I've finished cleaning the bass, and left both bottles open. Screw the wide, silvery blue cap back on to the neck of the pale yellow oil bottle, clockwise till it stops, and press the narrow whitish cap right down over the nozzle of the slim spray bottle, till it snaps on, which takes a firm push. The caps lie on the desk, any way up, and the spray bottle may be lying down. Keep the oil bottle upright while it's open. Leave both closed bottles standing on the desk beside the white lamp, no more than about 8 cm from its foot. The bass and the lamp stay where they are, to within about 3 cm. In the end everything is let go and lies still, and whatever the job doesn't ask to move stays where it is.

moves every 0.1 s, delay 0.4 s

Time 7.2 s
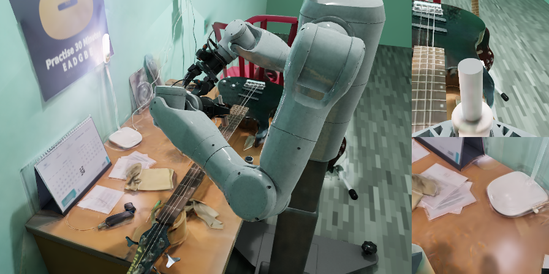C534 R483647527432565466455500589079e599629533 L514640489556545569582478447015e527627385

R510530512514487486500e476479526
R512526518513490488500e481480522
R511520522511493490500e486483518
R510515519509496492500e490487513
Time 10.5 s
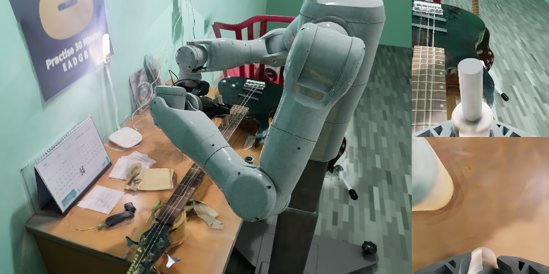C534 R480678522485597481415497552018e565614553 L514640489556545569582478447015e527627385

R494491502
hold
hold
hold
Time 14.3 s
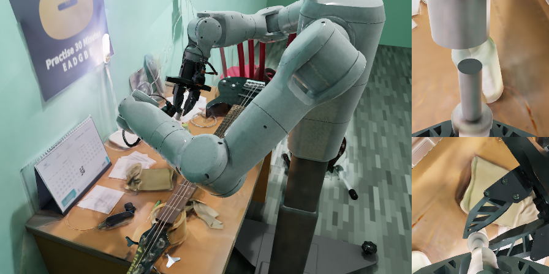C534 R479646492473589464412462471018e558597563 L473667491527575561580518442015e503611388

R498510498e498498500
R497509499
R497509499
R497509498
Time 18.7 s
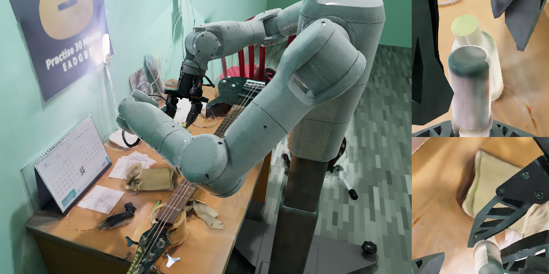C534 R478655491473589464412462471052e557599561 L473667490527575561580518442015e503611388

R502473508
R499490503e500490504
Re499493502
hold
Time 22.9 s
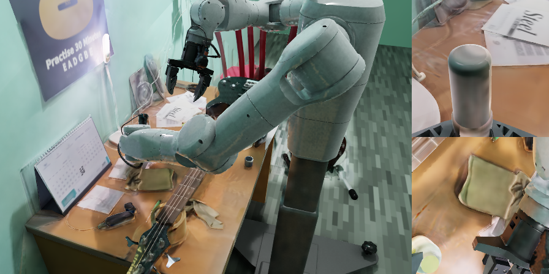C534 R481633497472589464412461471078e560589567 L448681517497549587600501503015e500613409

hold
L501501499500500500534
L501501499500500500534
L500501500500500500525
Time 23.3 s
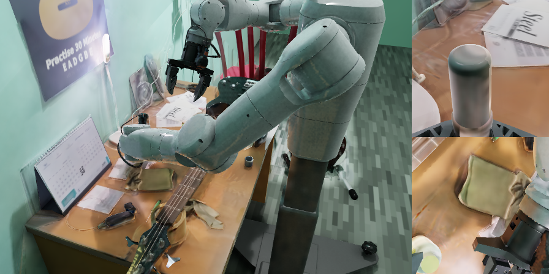C534 R481633497472589464412461471078e560589567 L448680517497549587600501503015e500613410

L500501500500500500507
hold
hold
hold
L501489492500500500531
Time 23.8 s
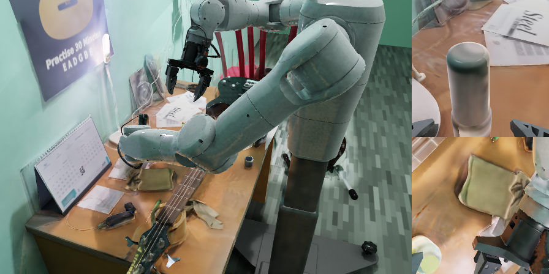C534 R481633497472589464412461471078e560589567 L448681517497549587600501503047e501614409

L501479482500500500531
L499467470500500500518
L501460465
L500474479
L502491495
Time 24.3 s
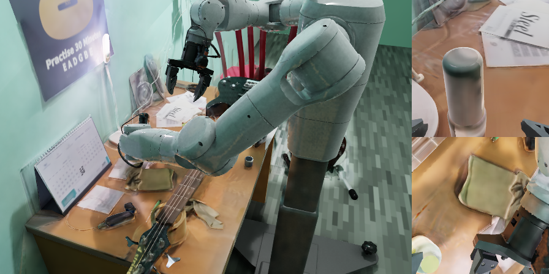C534 R481633497472589464412461471078e560589567 L449678515497549587600501503068e500613405

L503500500
hold
hold
hold
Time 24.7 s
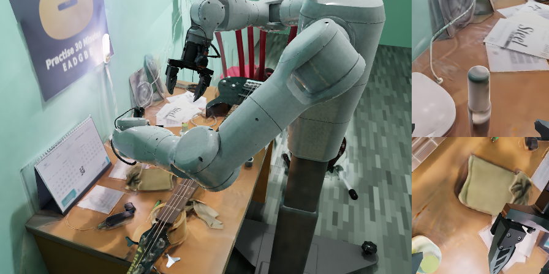C534 R481633497472589464412461471078e560589567 L448667505497549587600501503078e500609391

R527529499503498493500e508506501
R595584495507491477500e529516504
R583570495505492480500e525514503
R610567491504489476500e531514503
R611556492504489478500e531511503
R575533492501493484500e519507501
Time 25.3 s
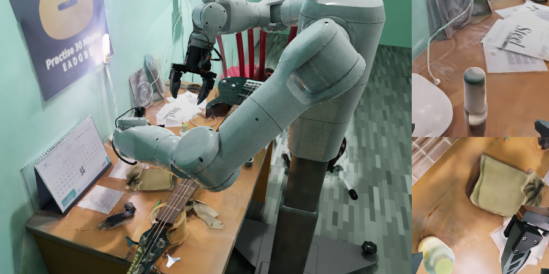C534 R484636497475590466412464470078e561589568 L449667505497549587600501503078e500609391

R518506498500498496500
hold
hold
hold
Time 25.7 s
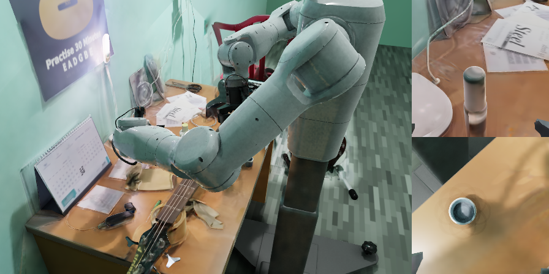C534 R528666494511595472411497455078e574595569 L449667505497549587600501503078e500609391

R504514495500500500477
R506528491500500500477
R510526491500500499488
R509526491
R508531489
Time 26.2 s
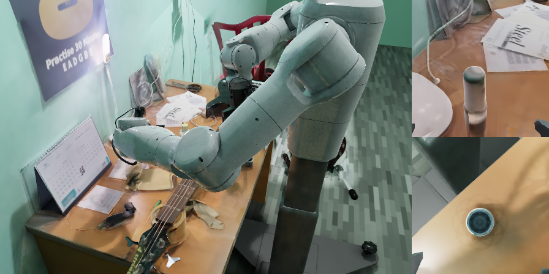C534 R533668494515595472411500454078e575595569 L449667505497549587600501503078e500609391

R509526491e495508494
R508521493e495506495
R504521495
R503515495
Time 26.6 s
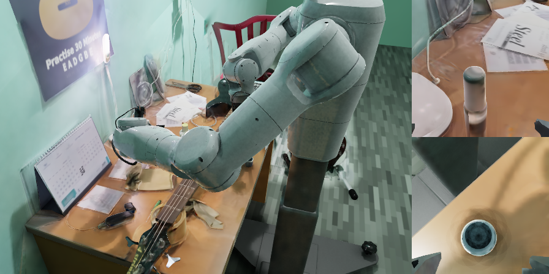C534 R534678491513595473411499454056e575600567 L449667505497549587600501503078e500609391

R503508497
R501503499500500499460
R501501499500500499460
R501500499500500500460
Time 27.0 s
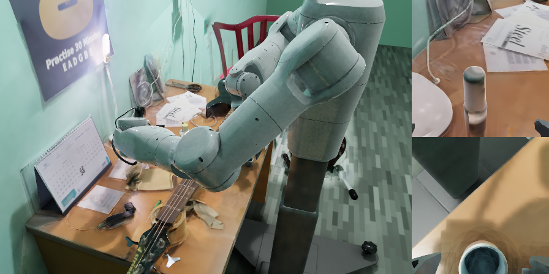C534 R537688487514595473411500454056e573603564 L449667505497549587600501503078e500609391

R501501500500500500473
R501501500500500500473
R501501500500500500473
R496489504
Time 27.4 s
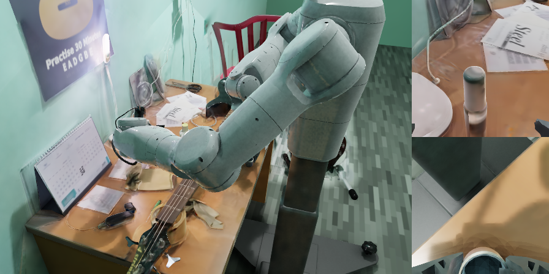C534 R537689487515595473411500454029e573604564 L449667505497549587600501503078e500609391

R491477508499500500490
R482463512492500501490
R479455515486500501490
R476453520485502501490
R476453519484502501490
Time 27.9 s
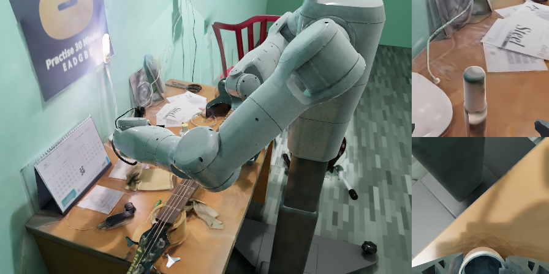C534 R537687487516595472411501454029e574602565 L449667505497549587600501503078e500609391

R477454520485501501490
R477454521485501501490
R477454520485501500490
R477454520485502500490
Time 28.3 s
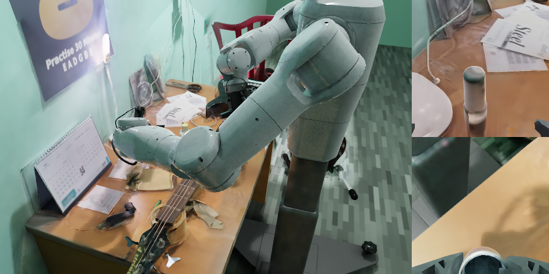C534 R531669492517586452412492454029e579593570 L449667505497549587600501503078e500609391

R484473512492501501490
R492494507
hold
hold
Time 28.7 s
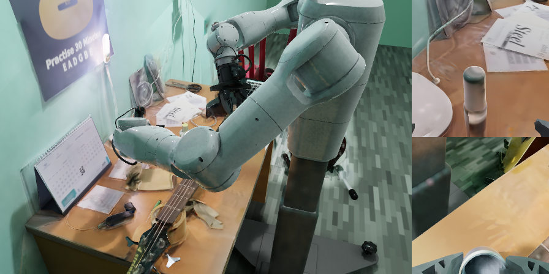C534 R523649498518571432411482457029e582587573 L449667505497549587600501503078e500609391

hold
R492495492494501502490e498505498
R471482475478506504490e493520493
R447464463460513507490e490539484
R429451472449522509490e493552474
R425451499447529508490e500555468
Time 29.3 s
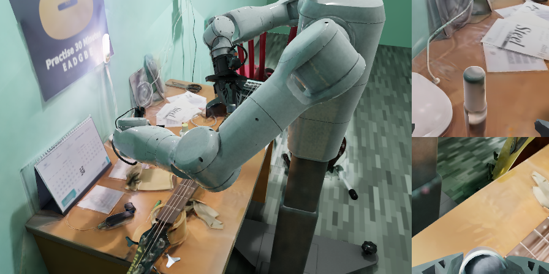C534 R520644500517568428411479459028e582587573 L449667505497549587600501503078e500609391

R437465525454530506490e506548468
R462485530470522503490e508531477
R486498515488510500490e505513490
R497501504498502499490
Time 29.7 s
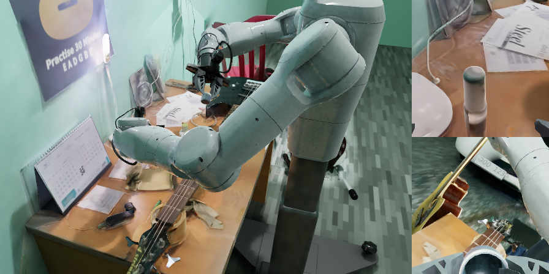C534 R496626489491515402411454502029e579601567 L449667505497549587600501503078e500609391

hold
hold
hold
hold
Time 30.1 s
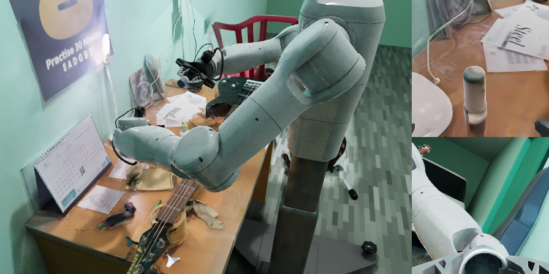C534 R483619497467479408418457539029e581612559 L449667505497549587600501503078e500609391

L502499501500500499500e500500500
L507498500500501496500e498497499
L515496500501503492500e496493498
L520493499500505489500e493490497
L526490497500506486500e491487497
L529485496501507483500e490484495
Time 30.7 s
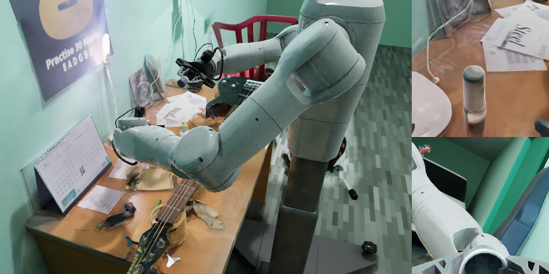C534 R482619497467479408418458539029e581612559 L449667505497549587600500503078e500609391

L532483492500507480500e490482495
L531478489500507478500e490480494
L530473487501507477500e490479493
L526469486502505476500e491479493
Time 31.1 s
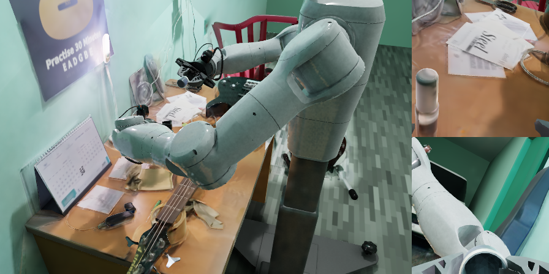C534 R482619497467479408418458539029e581612559 L459664504514546587598478496078e498605389

L522465484502504475500e493478491
L517462483503503476500e494478491
L510460484504501477500e495479491
L504461484505500478500e496481492
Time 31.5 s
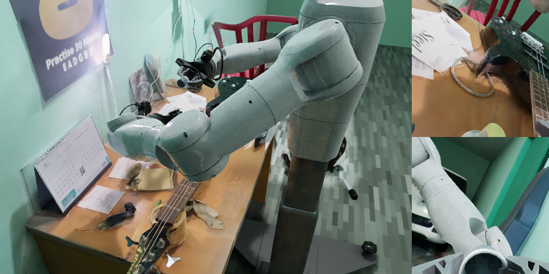C534 R482619497467479408418458539029e581612559 L471655500535537586586450487078e494598387

L500462485505499481500e497483493
L496467486504499484500e498485493
L495471488504499487500e499488495
L494479492504498490500e499491496
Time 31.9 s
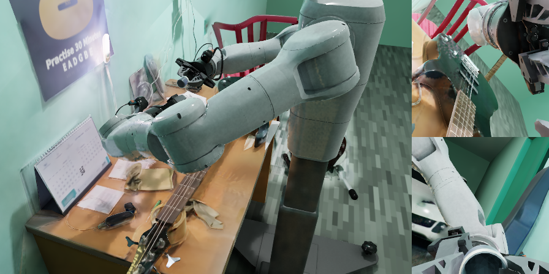C534 R482619497467479408418458539029e581612559 L479636493549512587557420480078e491589383

L497488495502499494500e499495498
L500497498e500498500
hold
hold
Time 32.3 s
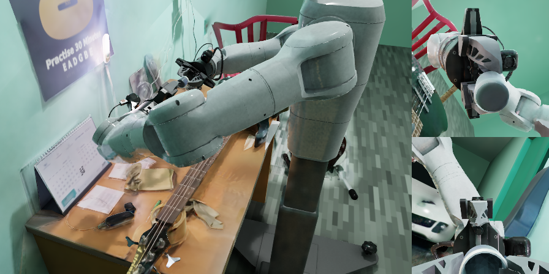C534 R482619497467479408418458539029e581612559 L477622487547495588537411475078e491583381

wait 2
L503498505500500500472
L505498510500500500472
L506499511500500500484
L505498510
